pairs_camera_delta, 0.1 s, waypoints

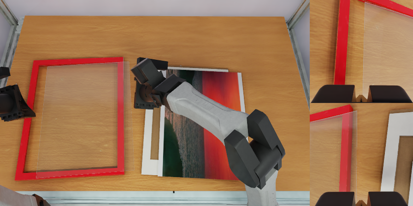R -58 12 853, -38 0 93, 92 8 38, 0. L -403 40 834, 29 -5 96, 93 -23 -29, 0. Camera 843, 2 -40 -92

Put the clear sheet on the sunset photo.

R: position x=+0 y=+1 z=+3 rotation rx=-0.1 ry=+0.2 rz=+0.4 | L: position x=+1 y=+2 z=+0 rotation rx=-0.5 ry=+0.3 rz=-0.4
